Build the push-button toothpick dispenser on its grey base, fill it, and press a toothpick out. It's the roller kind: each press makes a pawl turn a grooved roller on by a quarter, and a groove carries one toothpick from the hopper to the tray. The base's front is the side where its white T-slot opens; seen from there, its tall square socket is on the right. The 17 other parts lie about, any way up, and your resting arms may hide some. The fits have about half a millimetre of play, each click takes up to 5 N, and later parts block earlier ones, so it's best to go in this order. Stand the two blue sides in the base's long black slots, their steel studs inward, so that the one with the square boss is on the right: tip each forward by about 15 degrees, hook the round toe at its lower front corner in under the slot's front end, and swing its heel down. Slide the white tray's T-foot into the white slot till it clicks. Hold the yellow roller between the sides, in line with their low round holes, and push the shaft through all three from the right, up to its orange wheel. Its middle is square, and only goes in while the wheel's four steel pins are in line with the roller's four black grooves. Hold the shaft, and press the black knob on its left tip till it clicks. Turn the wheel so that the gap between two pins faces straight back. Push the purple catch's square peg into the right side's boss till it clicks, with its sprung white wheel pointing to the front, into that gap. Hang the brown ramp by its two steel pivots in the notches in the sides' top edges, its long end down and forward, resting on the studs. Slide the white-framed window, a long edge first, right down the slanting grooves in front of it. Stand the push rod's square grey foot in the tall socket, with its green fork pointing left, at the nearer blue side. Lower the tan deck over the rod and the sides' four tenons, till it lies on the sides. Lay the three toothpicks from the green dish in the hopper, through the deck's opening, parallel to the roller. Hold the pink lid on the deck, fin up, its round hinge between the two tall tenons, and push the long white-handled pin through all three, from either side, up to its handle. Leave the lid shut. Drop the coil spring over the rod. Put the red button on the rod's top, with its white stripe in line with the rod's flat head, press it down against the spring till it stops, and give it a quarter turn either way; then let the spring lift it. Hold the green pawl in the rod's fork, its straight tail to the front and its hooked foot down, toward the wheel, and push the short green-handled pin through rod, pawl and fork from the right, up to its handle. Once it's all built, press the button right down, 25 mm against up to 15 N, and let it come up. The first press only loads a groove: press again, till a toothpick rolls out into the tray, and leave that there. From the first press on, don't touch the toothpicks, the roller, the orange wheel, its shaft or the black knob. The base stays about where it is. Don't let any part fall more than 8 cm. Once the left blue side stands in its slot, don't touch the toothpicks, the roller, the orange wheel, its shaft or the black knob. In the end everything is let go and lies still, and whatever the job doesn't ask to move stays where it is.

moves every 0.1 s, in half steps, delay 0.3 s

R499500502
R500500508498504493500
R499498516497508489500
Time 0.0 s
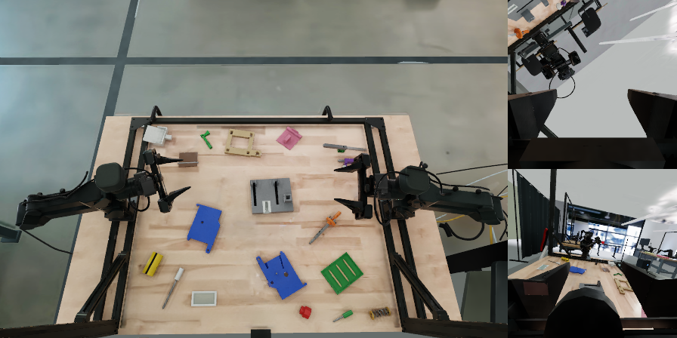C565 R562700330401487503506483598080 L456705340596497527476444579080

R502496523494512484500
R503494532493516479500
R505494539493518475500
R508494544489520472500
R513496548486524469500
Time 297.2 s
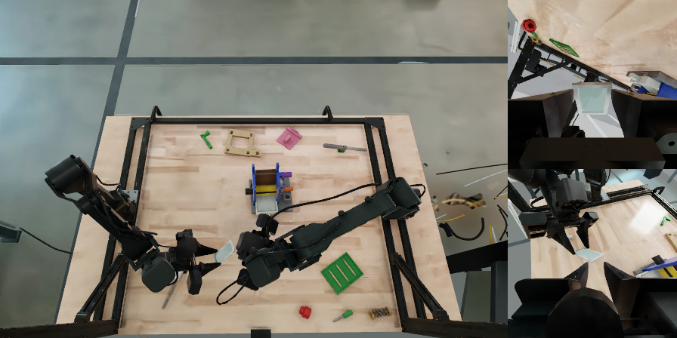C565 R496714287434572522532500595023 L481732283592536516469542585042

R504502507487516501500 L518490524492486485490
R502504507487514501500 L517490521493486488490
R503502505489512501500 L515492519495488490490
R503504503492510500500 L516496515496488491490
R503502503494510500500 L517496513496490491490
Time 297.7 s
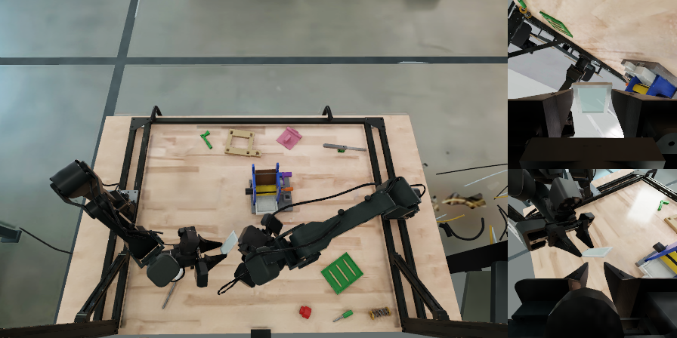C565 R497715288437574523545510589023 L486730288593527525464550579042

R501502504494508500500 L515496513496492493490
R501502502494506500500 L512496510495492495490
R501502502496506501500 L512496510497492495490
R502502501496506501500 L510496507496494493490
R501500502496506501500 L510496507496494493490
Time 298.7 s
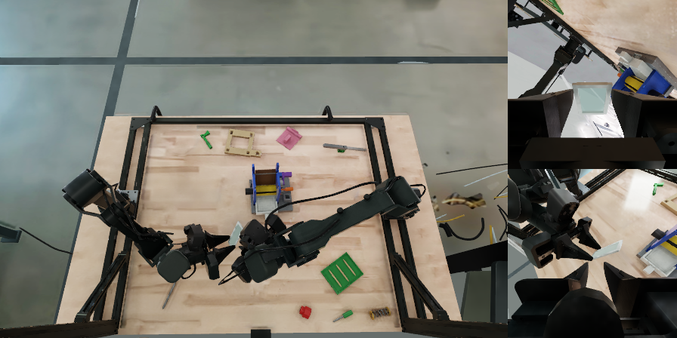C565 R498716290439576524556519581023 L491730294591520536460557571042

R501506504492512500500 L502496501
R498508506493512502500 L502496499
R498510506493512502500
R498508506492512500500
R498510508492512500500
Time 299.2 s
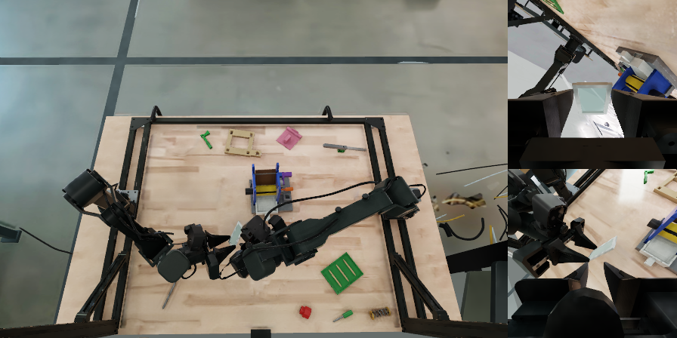C565 R499717292442578526566526571023 L491730294591520536460557571042

R498506506494510500500
R499504502
hold
hold
hold
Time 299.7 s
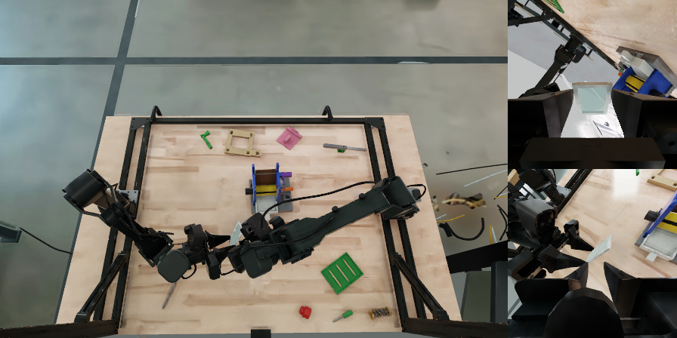C565 R498719293444579527573530562023 L491729294591519536460557571042

hold
R500500500490512505500
R498500501481524509500
R498500501476530510500
R498500501476530510500
R498500501476530510500
R498502501476530510500
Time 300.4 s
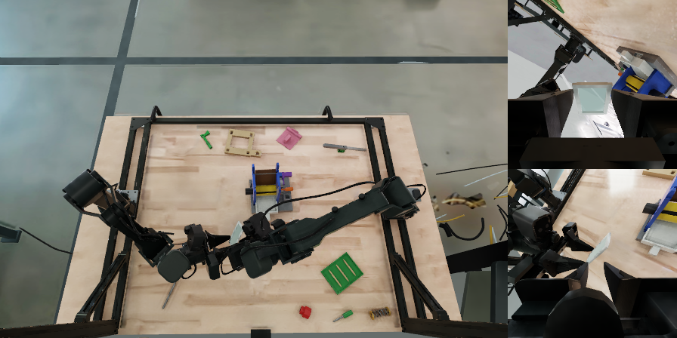C565 R498719293444579527577537551023 L491729294591519536460557571042

R496502501474532509500
R496502501474532509500
R498502501476530510500
R498502499476530510500
R496504501486518506500
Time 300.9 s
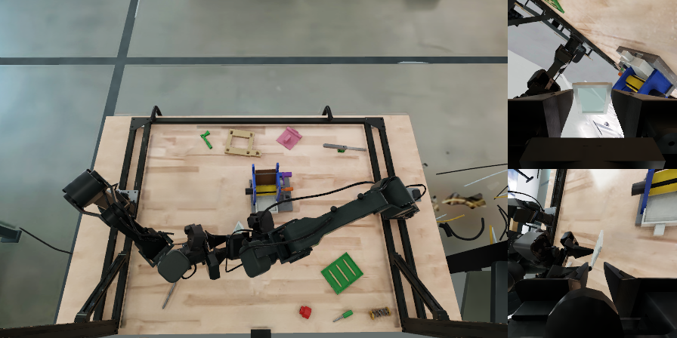C565 R497719294445579527583550524023 L492729294591519536460558571042

R493506502495506503500
R495510503
R495510503
R497506503
R497506503
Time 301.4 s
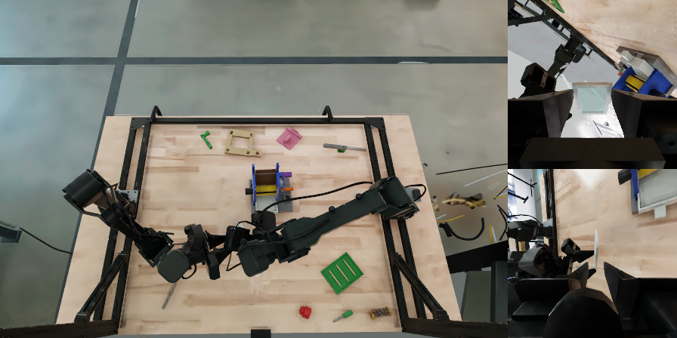C565 R496720294445579527582558500023 L492729294591519536460558571042

R496506501
R494508500
R494510500
R495504503
R498506501
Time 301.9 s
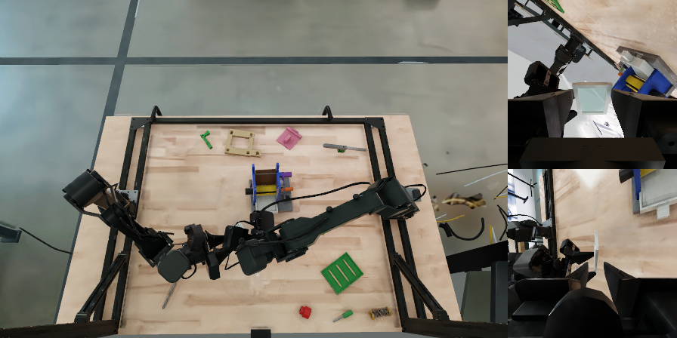C565 R495721295445579527582557500023 L492729294591519536460558571042

R496508501
R496506501
R498504501
hold
R500500500500500500477
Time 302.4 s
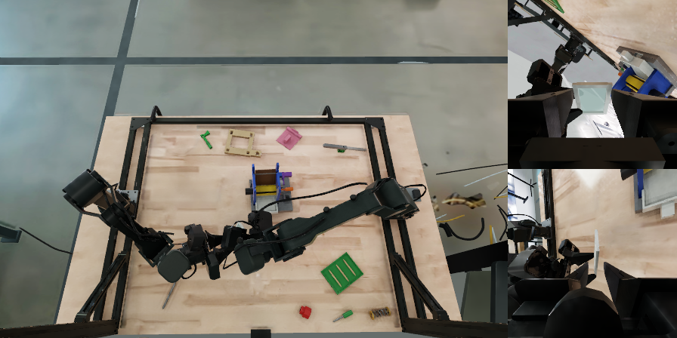C565 R494723295445579527582558500023 L492729294591519536460558571042

R500500500500500500477
R500500500500500500488
hold
hold
hold
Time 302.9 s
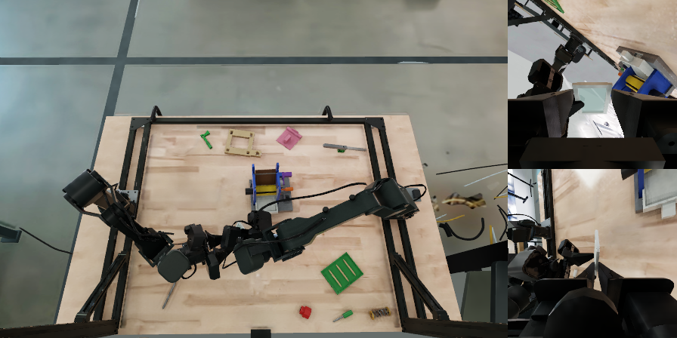C565 R493723295445579527582557500004 L491729294591519536460557571042

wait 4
L498498499498500499514
L500498500498500499510
L499500502500498500509
hold
hold
hold
L489498495
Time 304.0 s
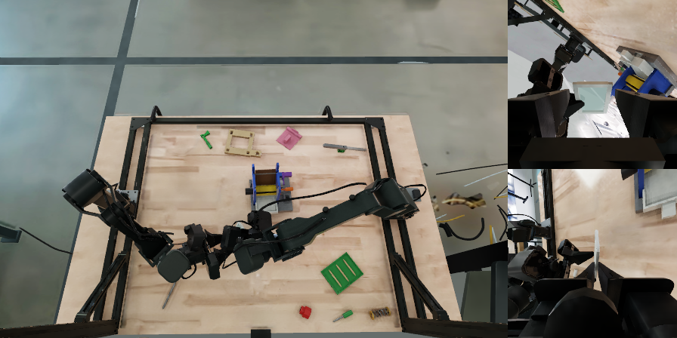C565 R493723295445579527582557500004 L491729294591519536459558571051

L479496492
L476496491
L487498496
L488498497
L488498497
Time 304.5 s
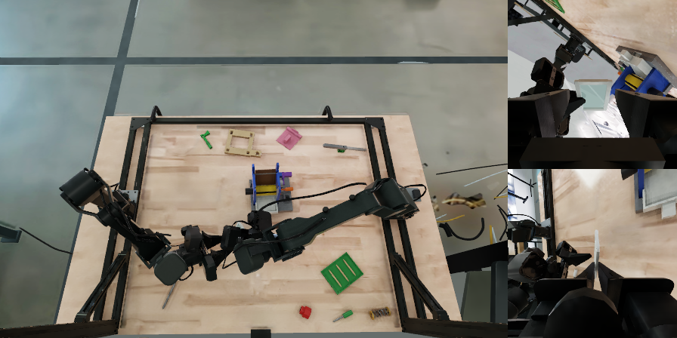C565 R493723295445579527582557500004 L490729293591519536460558571051

L487498496
L490498499
L490498497
L490498497
L490498497
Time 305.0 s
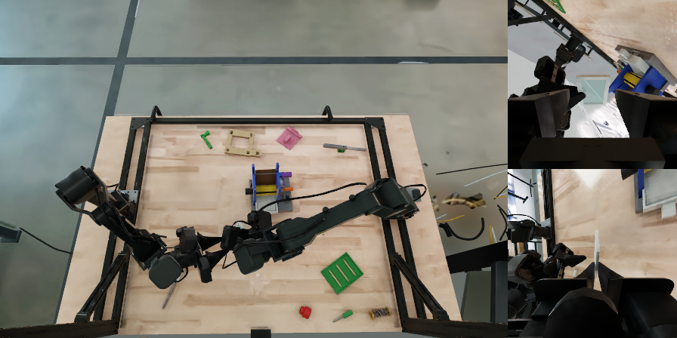C565 R493723295445579527582557500004 L486728292591519536460558571051

L494498500
hold
hold
hold
hold
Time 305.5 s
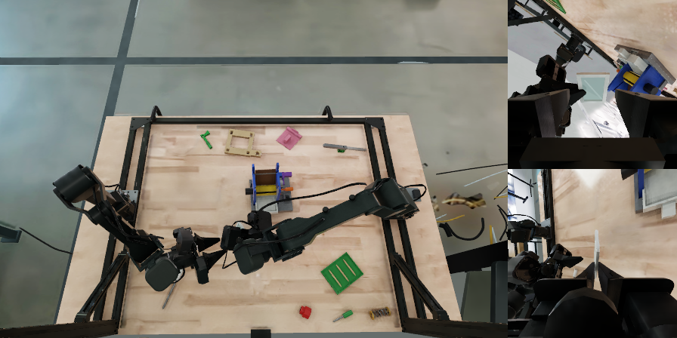C565 R493723295445579527582557500004 L484728291591519536460558571051

R502492509496504501497
R504470537484518506497
R511444570468536512497
R521422595458550517497
R533412609451556519497
R544414608450558521497
R548422595455552520497
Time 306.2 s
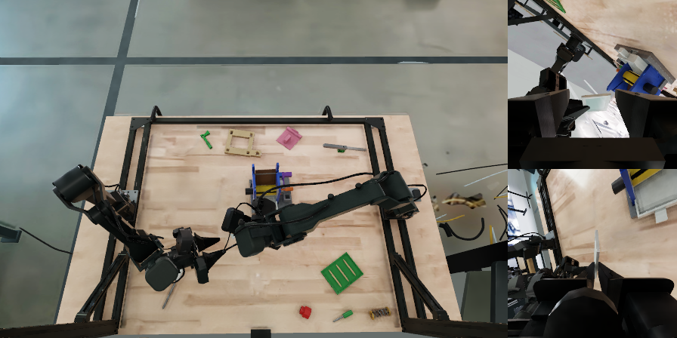C565 R494718302445580526579559484004 L484728291591519536459558571051

R543438575464542517497
R529462546476526510497
R512488516491512504497
R503498503
hold
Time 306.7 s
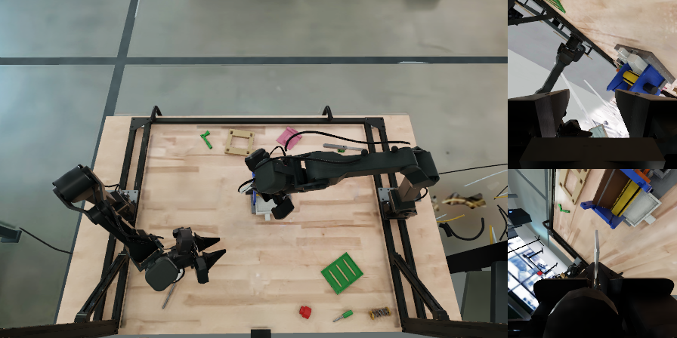C565 R504697328443579522546553429004 L484728291591519537459558571051

hold
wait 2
R503508503496504501497
R512528510485516502497
R524556519471532500497
R535574524463542500497
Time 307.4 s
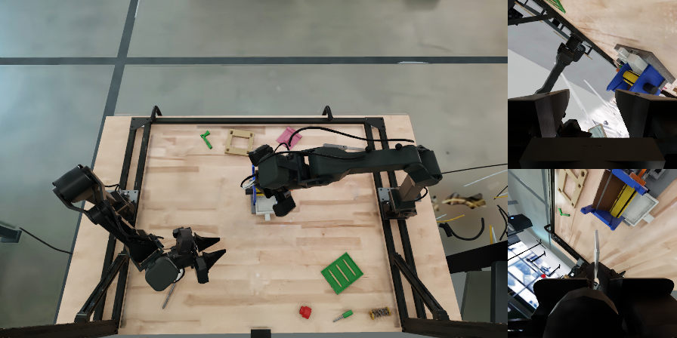C565 R505696329443579522543551426004 L484728291591519537459558571051

R539578524462544502497
R537568517468540501497
R526544512479528502497
R511518505491512502497
hold
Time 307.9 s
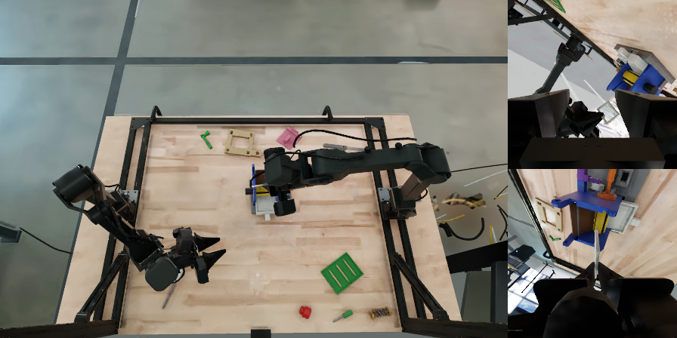C565 R512709334448583519520533408004 L484728291591519537459558571051

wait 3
R500504500
R498506499499498502497
R498510499
R499510502
R499508502
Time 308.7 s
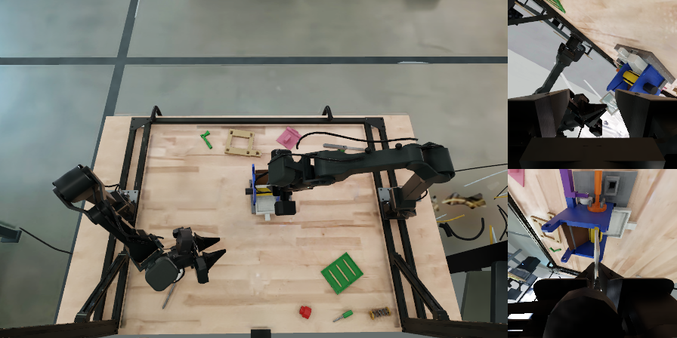C565 R515715336449584518507525404004 L484728291591519537459558571051

R499508502
R499510502
R499508504
R499504502
hold
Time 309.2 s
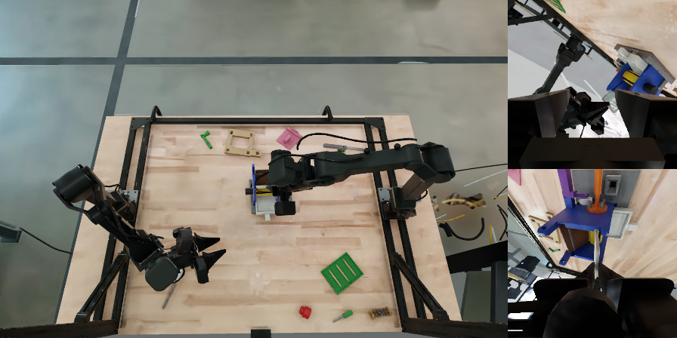C565 R515717336448584518508525404004 L484728291591519537459558571051

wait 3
R499508502
R499514504
R499518504
R499510502
R499508504
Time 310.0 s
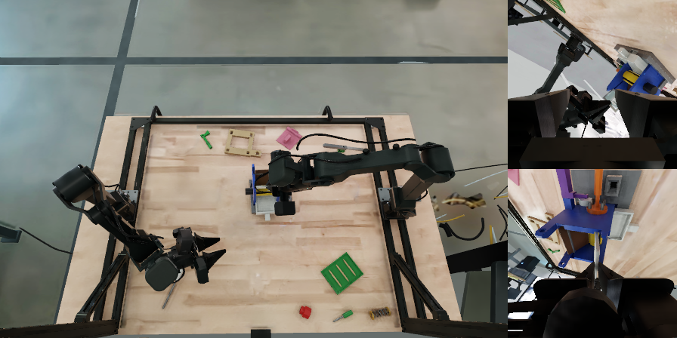C565 R515718337448584518508525403004 L484728291591519537459558571051

R499510504
R499514504
R499512504
R499508502
R499508502
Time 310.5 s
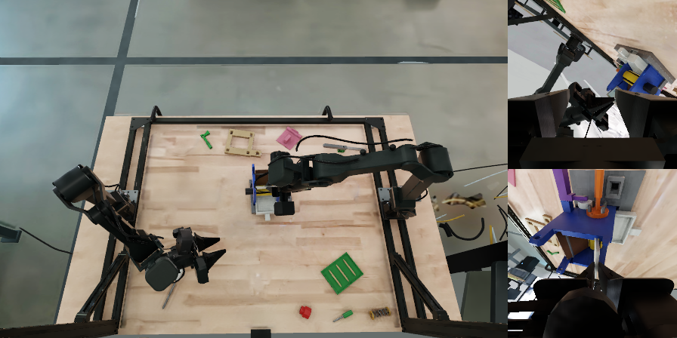C565 R515721337448584517508525403004 L484728291591519537459558571051

R499508502
R499510502
R501510502
R499510504
R499506504
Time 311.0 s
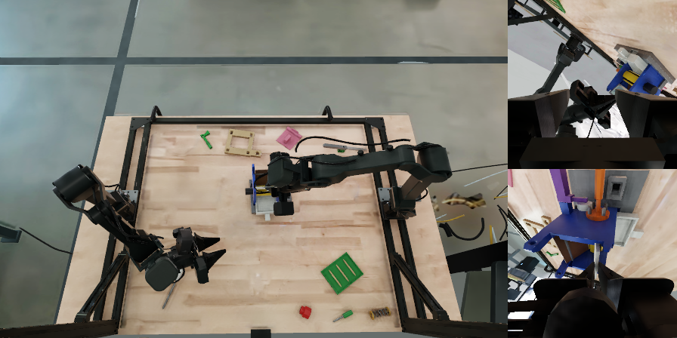C565 R515724338448584517508525403004 L484728291591519537459558571051

R499506502
R499506502
R501510502
R499510502
R499506502
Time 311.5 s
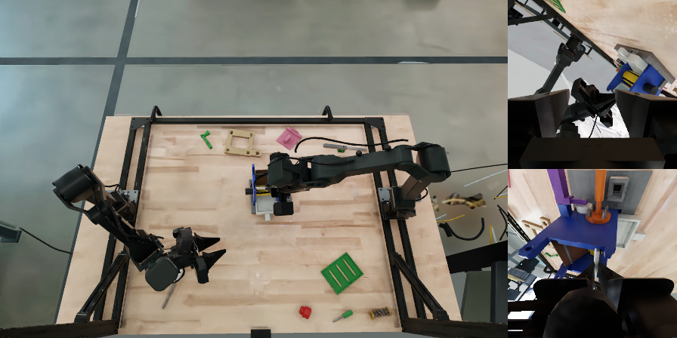C565 R515725339448584517508525403004 L484728291591519537459558571051

hold
hold
hold
R501502498501500498514
R501502498501500498508
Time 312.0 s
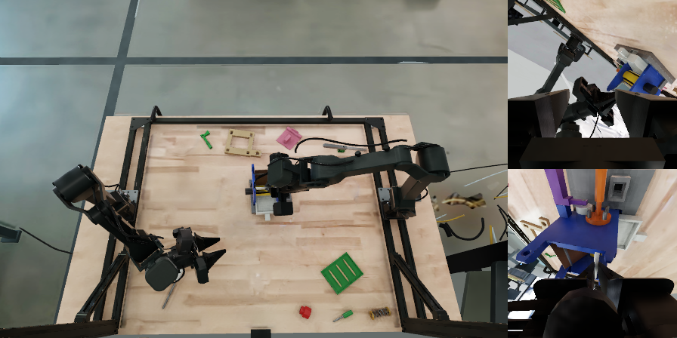C565 R514727339448584517508525403004 L484728291591519537459558571051

R500500500500500500505
hold
hold
hold
R507490498
R512480495
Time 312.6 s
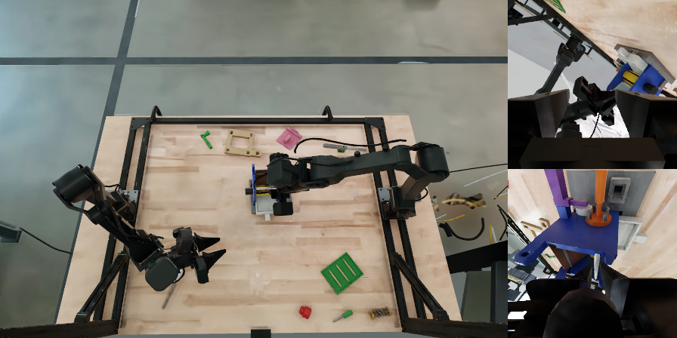C565 R514727339449584517508525403011 L484728291591519537459558571051

R516476494
R516476494
R511480497
R506492500
hold
hold
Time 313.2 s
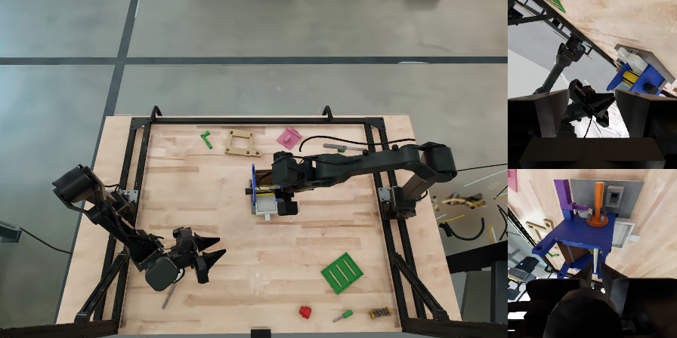C565 R518723338449584517508525404011 L484728291591519537459558571051

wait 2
R513478499
R536436498
R544424498
R527456499
R506490500
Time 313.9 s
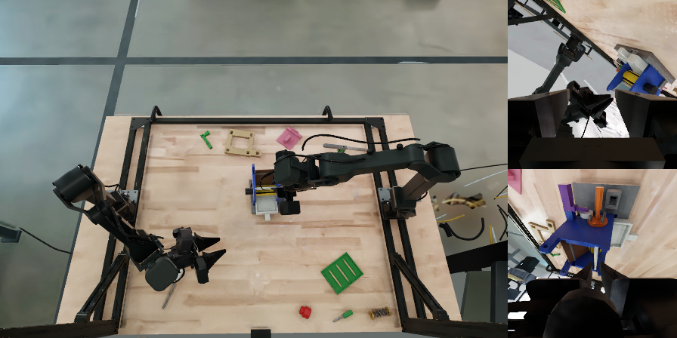C565 R520719338449584517508525404011 L484728291591519537459558571051

hold
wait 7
R502502507
R508510523501500496500
R515520542501500490500
R526528562500498485500
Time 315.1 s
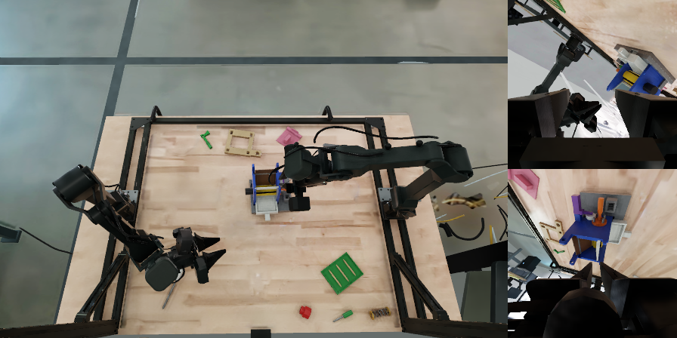C565 R524711338449584518508525404011 L484728291591519537459558571051

R538536577498498485500
R551542590499498483500
R562548597497500482500
R576550599492498483500
R589552596490498485500
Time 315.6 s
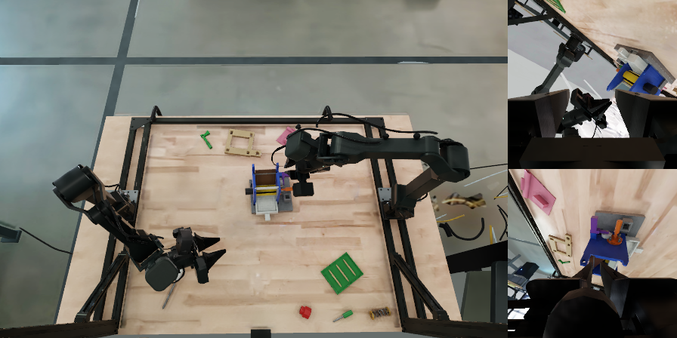C565 R529716350455588517510524403011 L484728291591519537459558571051

R598550588487498488500
R602548579485498494500
R607546568484500498500
R609540556485500502500
R606536543486500504500
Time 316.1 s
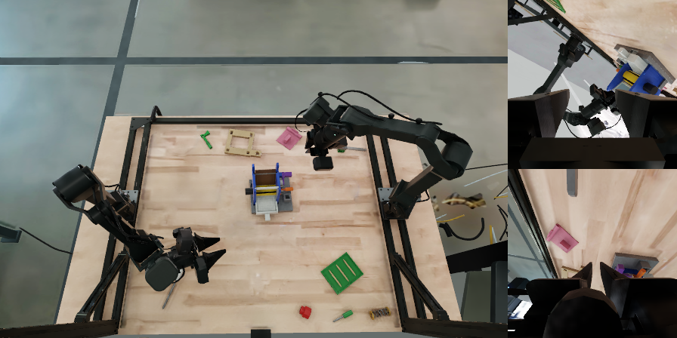C565 R549727373467594510513515402011 L484728291591519537459558571051

R601530533487502509500
R591526522490502512500
R583520515492504514500
R570516510496504515500
R559512504498504514500
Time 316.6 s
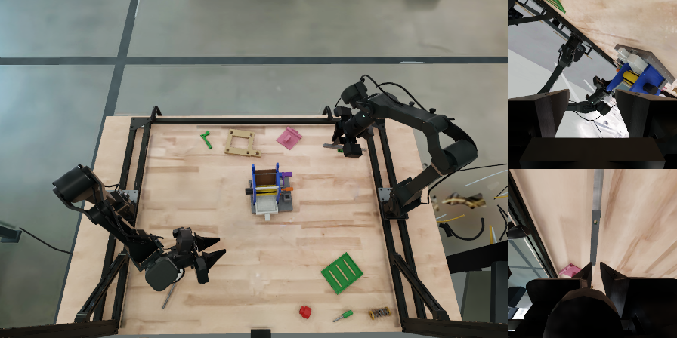C565 R577737387462593497511501401011 L484728291591519537459558571051

R546510501499504512500
R533504501499504510500
R519502499500502506500
R507502498
hold
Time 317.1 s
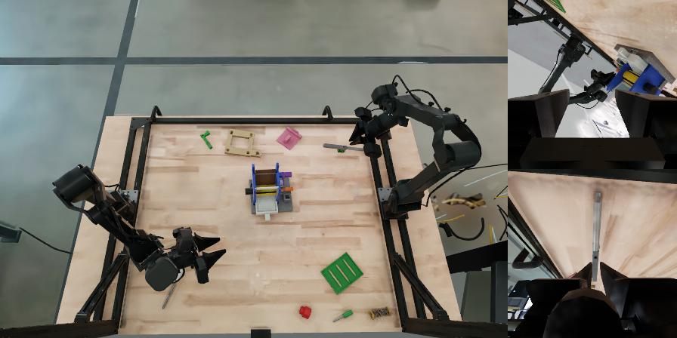C565 R593740389451587496507499400011 L484728291591519537459558571051

hold
hold
hold
R496506499498500499519
R492514500500500500519
R492510498500500500512
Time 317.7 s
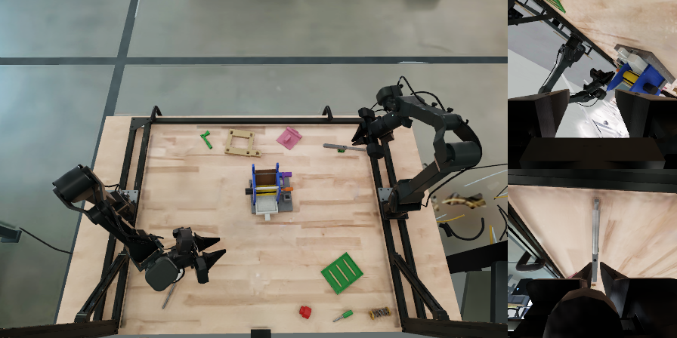C565 R594740389449586496506499400011 L484728291591519537459558571051

R492510500
R491512502
R494512500
R494508498
R494510498
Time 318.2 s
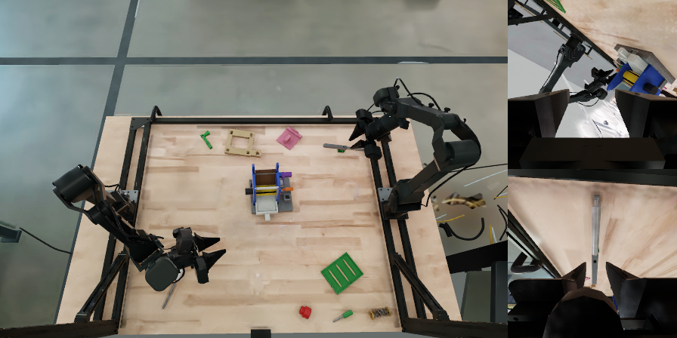C565 R593742389449586496506499400029 L484728291591519537459558571051

R494512498
R494512498
R494508500
R494508500
R496508499
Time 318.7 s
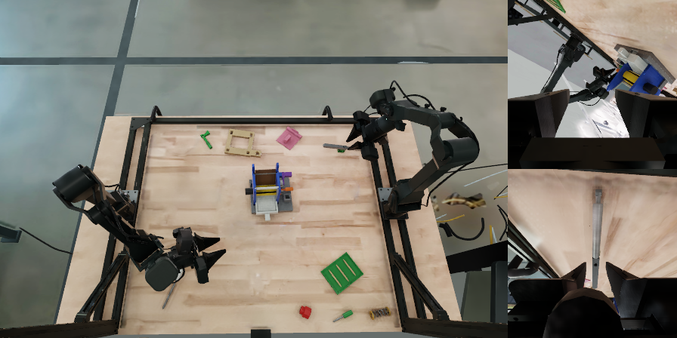C565 R591745389449586496506499400029 L484728291591519537459558571051

R496510499
R496508499
R494510498
R496508501
R496508499
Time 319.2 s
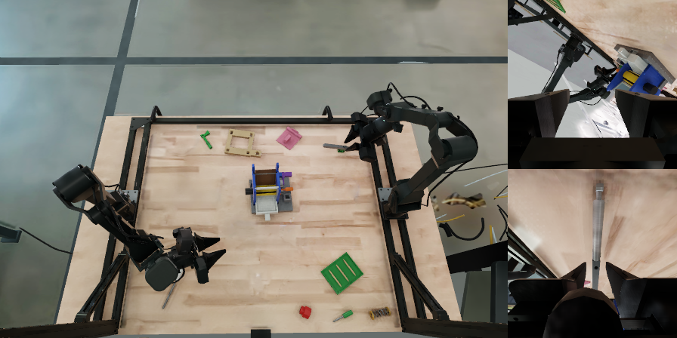C565 R590747389449586496506499400029 L484728291591519537459558571051

R496508501
R496508499
R498504499
hold
R500500500500500500470
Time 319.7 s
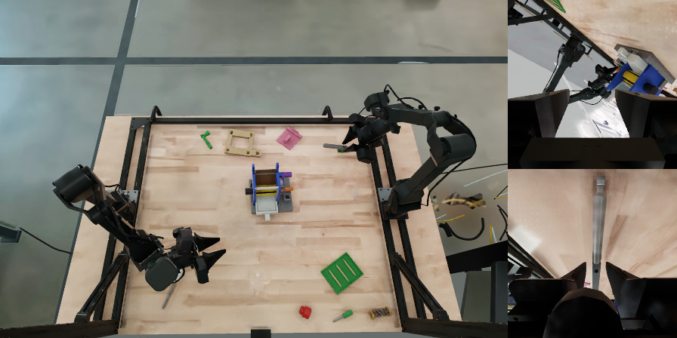C565 R588749389449586496506499400029 L484728291591519537459558571051

R500500500500500500470
R500500500500500500483
R500500500500500500489
R500500500500500500489
R500500500500500500489
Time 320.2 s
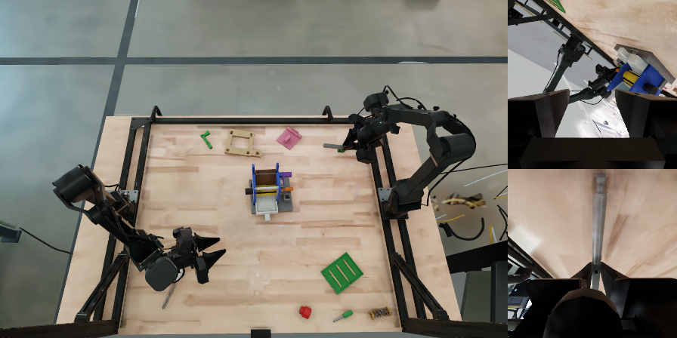C565 R588749389449586496506499400012 L484728291591519537459558571051

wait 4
R500488500
R500476500
R499476502
R500488500
R500498500
hold
hold
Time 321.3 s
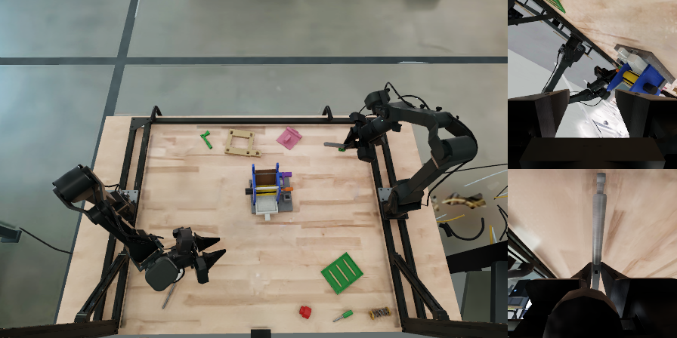C565 R588746388450586496506499400012 L484728291591519537459558571051

R498498501502496501490
R492494500508490500490
R482490497516480501490
R468486495527468501490
R460482493535458500490
R453478489541450501490
R446472485547442503490
